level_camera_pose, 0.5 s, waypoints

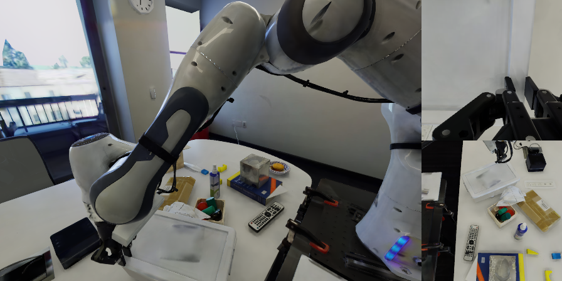R -245 455 317, 1 100 -1, -30 0 -95, 19. Camera 591, -1 36 93, 100 2 0
R439614329501600499470500405019

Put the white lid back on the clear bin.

R438615330500600500467500406000
